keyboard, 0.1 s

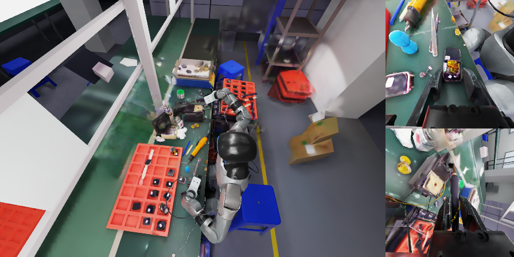R 88 734 792, -64 64 43, -37 -75 55, 14. L 30 964 270, 32 65 69, 91 0 -42, 36. Camera 974, 0 81 58, 100 0 0

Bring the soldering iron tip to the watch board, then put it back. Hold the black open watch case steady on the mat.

R> r3 s1 x14 L> x9
